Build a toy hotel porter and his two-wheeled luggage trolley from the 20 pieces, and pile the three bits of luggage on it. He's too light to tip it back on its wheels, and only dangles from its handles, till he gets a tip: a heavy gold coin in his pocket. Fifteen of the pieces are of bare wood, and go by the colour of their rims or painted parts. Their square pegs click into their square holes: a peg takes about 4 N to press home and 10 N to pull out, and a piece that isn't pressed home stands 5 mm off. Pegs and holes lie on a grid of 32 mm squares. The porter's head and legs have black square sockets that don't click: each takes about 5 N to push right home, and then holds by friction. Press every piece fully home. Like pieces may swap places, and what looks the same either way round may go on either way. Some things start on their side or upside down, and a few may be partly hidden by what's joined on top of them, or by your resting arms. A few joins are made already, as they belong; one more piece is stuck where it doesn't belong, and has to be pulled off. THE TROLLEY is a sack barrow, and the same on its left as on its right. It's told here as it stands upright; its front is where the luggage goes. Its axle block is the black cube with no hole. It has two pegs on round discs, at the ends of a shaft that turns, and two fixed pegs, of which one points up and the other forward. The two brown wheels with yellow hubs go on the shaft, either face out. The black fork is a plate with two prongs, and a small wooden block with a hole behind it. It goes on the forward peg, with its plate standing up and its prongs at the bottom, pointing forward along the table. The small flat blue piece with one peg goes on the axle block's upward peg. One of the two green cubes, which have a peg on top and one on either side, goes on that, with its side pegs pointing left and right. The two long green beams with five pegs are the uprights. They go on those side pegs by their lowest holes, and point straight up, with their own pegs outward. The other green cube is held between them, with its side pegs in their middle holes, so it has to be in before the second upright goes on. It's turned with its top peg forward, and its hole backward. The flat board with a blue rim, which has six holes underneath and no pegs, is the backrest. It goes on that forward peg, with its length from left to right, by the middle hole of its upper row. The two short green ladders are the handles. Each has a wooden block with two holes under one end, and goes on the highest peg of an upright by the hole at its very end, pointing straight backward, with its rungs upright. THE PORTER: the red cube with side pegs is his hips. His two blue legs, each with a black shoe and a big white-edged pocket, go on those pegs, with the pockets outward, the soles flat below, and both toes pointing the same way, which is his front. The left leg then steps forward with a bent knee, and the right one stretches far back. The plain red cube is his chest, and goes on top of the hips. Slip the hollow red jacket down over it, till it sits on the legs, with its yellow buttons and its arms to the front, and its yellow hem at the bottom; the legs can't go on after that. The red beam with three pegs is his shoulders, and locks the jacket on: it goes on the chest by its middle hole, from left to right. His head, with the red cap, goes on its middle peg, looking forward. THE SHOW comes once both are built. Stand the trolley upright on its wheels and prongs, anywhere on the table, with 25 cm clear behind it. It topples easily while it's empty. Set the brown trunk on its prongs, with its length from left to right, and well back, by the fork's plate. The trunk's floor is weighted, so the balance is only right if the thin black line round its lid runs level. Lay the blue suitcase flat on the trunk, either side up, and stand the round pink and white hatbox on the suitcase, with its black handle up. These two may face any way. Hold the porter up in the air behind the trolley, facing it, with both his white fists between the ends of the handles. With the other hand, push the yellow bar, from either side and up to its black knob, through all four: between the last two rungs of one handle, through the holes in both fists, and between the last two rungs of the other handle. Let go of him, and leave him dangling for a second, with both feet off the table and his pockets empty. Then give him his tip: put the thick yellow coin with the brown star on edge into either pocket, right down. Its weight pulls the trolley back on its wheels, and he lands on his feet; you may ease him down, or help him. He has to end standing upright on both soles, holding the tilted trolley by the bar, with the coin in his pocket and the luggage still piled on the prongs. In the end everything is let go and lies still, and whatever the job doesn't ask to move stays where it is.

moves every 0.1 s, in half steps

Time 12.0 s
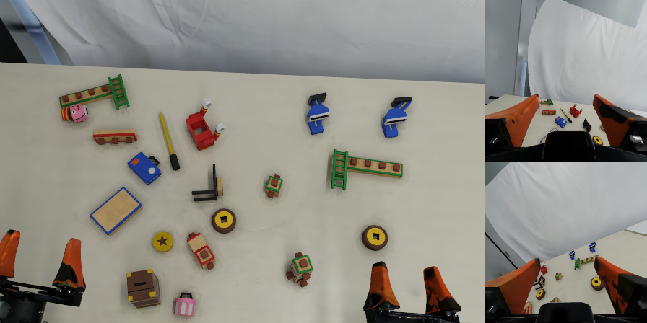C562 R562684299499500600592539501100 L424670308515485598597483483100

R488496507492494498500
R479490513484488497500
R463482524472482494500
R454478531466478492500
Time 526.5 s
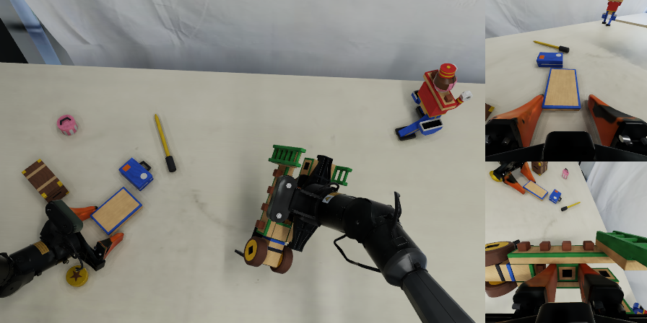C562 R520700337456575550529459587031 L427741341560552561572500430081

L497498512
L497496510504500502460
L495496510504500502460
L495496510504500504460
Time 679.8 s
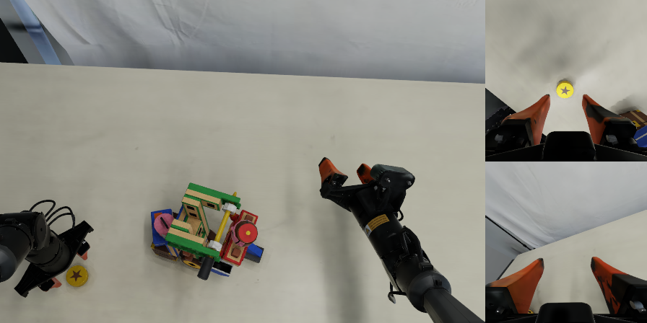C562 R546697352473530592589545511087 L413732313501600499566500575059

R500434536511508515500 L496514492
R500428538511508515500 L496510494
R500414544513508517500 L498506496
R500430532509506516500 L500504498
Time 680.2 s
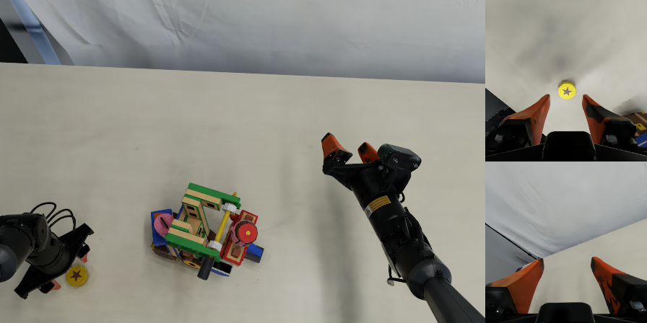C562 R546687358475523594585552510087 L412733312500600498567502575059

R500430528509506516500
R497430526509504516500
R497428526511504515500
R497432522511504513500
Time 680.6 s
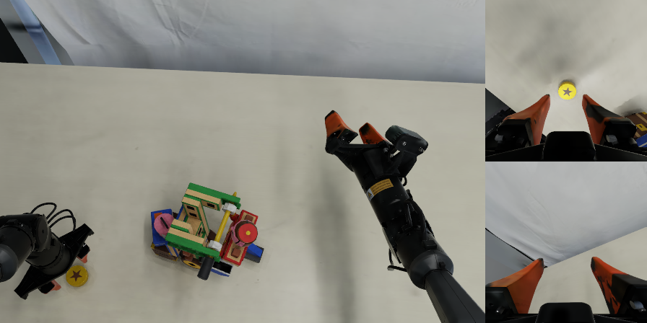C562 R545677363476516596581558511087 L412733312500600497567502574059

R497452514507502510500
R499458510506502508500
R498462508504502508500
R498462506504502506500
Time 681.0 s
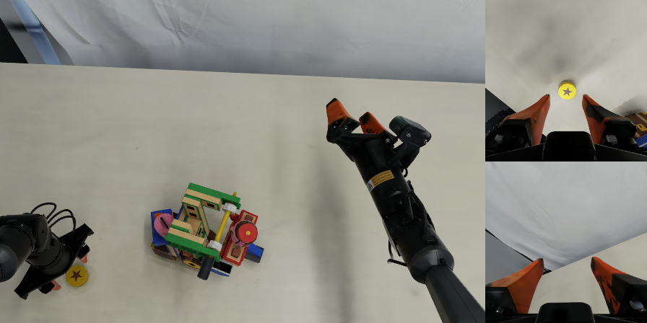C562 R545672365476512596579561512087 L412733312500600497567502575059

R498464506504502506500
R498466504504502506500
R498466504504502506500
R498468504504502506500
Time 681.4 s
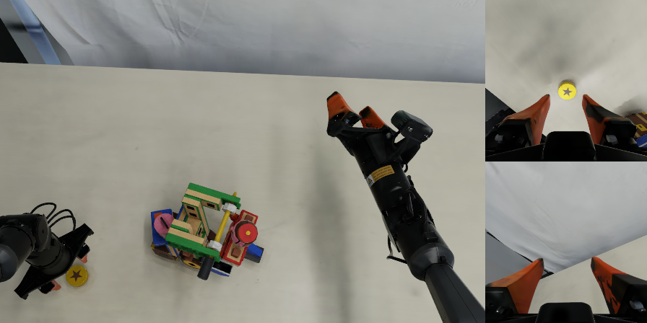C562 R545669366477510597577563512087 L412733312500600497566502575059

R500468504504502506500
R500474502
R500478500
R500482500
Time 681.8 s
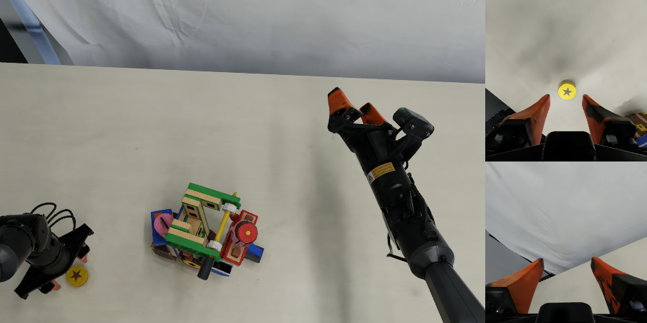C562 R545668367477509597576564512087 L412733312500600497566502575059

R500484498
R500484498
R498484498
R498486500
R500490500
R500496500
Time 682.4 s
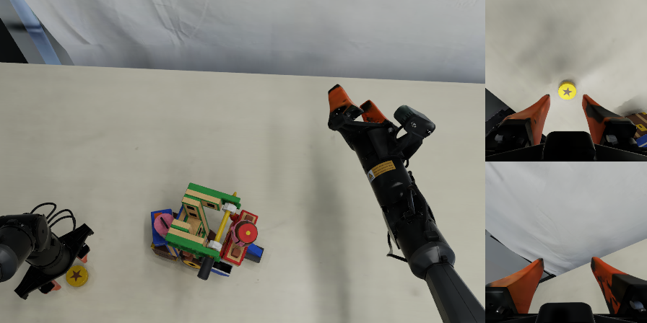C562 R545666367477508597576564513087 L412733312500600497566502575059

hold
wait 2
L500512502
L502524504
L502532504
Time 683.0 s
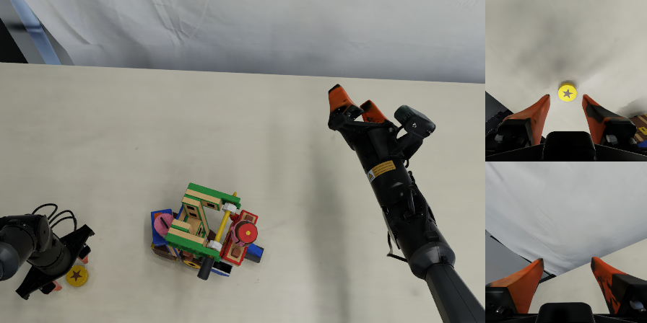C562 R545666367477508597576564512087 L412736312500600497566502575059

L504532504
L504528504
L504522504
L502514502
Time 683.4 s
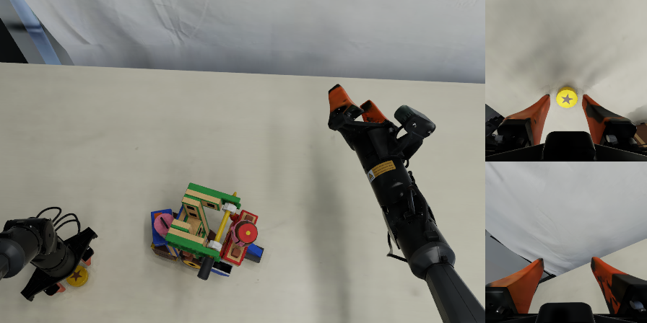C562 R545666367477508597576564512087 L412740313500600497566502575059

L502512502
L504514500
L504518500
L504514500
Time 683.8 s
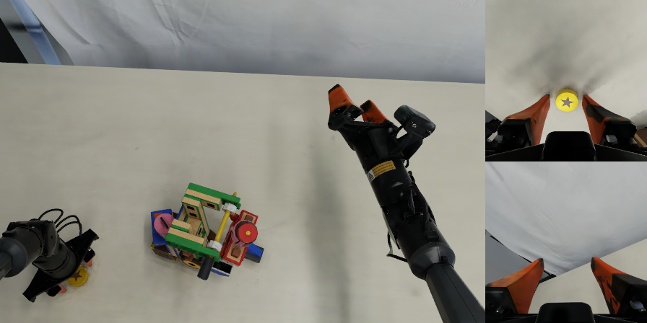C562 R545666367477508597576564513087 L412742313500600497566502575059

L504510502
L504506502
L504504500
hold
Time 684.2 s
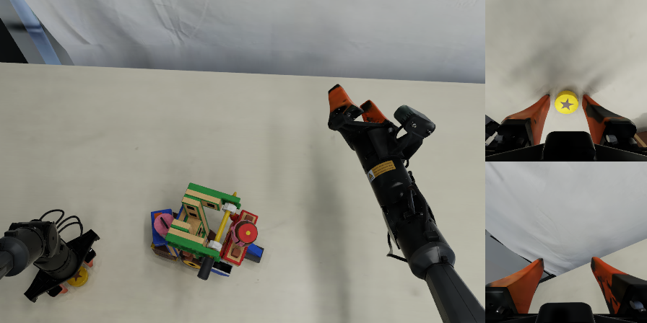C562 R545666367477508597576564513087 L412743313500600497566502575059

hold
hold
L502500500500502498460
L502500500500502498460
